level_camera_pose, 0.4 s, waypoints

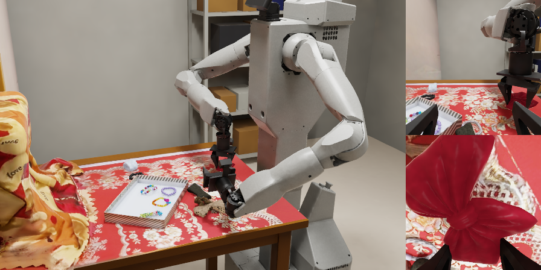R 87 797 1774, 0 100 0, 95 0 -30, 48. L 41 701 1549, -33 -25 91, 94 0 34, 75. Camera 875, 0 34 94, 100 0 0
R522699693500600500595500470048 L510675637467475591594500534075

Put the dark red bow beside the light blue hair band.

R488699707499600500573500432004
